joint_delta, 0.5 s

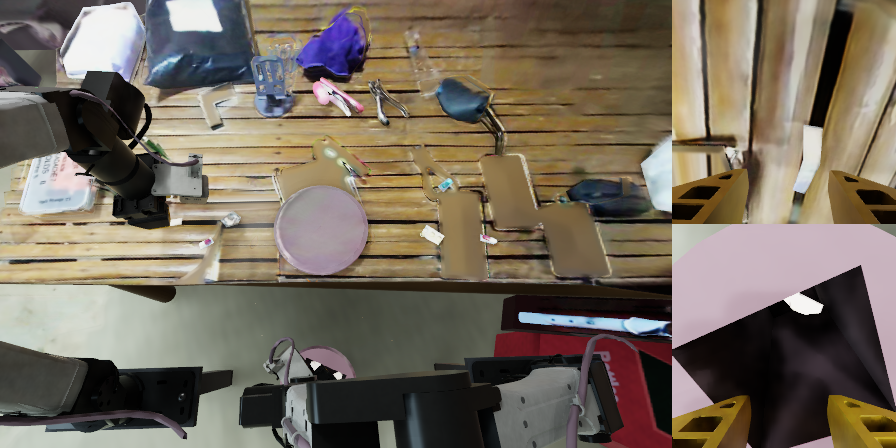R joints 93 145 69 -15 0 50, -18 39 291, 0 -2 -100, 68 -74 1, 37. L joints -4 101 61 -49 0 79, 303 292 513, 3 0 -100, -99 -13 -3, 41. Camera 49 1 1037, 37 -2 -93, -3 -100 1

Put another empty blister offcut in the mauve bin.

R487389463430502474501 L499524439559501490499
